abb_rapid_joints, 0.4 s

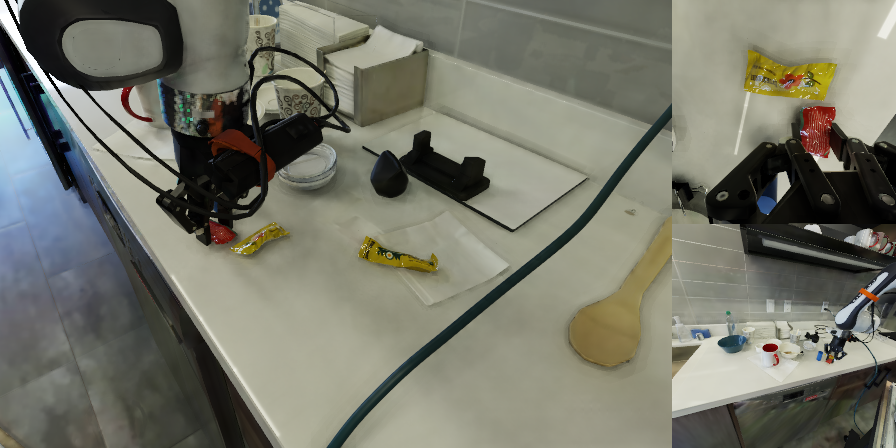R joints 24 1 -34 -158 26 156 -117, 377 -51 17, 2 17 -98, -100 9 0, 31. Camera 69 -422 387, 67 40 -63, 51 -86 -1
MoveAbsJ [24.0,0.9,-33.7,-157.6,25.8,155.7,-117.4], vmax, fine, tool0;
g_MoveTo 31.0;

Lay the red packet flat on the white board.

MoveAbsJ [16.8,-16.7,-30.9,-155.2,2.2,141.6,-87.1], vmax, fine, tool0;
g_MoveTo 0.3;
